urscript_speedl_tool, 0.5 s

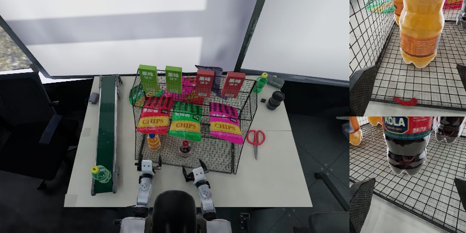R 60 1068 309, -32 24 92, 95 0 32, 84. L -142 1047 345, 6 27 96, 100 0 -6, 84. Camera 1108, -2 88 48, 100 2 0

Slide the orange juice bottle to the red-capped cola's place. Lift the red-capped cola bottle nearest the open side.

speedl(in_tool([0.000, 0.001, 0.000, 0.00, 0.00, 0.00]), a=5) # right
rq_move(0) # right
speedl(in_tool([0.001, 0.002, 0.000, 0.00, 0.00, 0.00]), a=5) # left
rq_move(0) # left
